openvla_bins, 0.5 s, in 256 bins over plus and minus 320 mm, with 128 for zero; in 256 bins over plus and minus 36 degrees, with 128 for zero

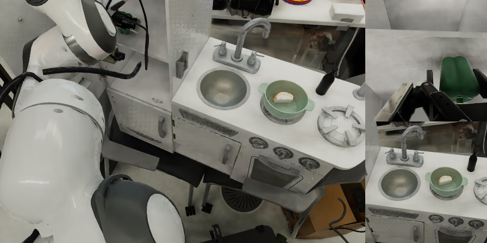R -155 -265 843, 24 -11 96, -93 -30 20, 57. Camera 1034, 0 -52 -86

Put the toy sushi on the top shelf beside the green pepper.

128 128 128 128 128 128 163
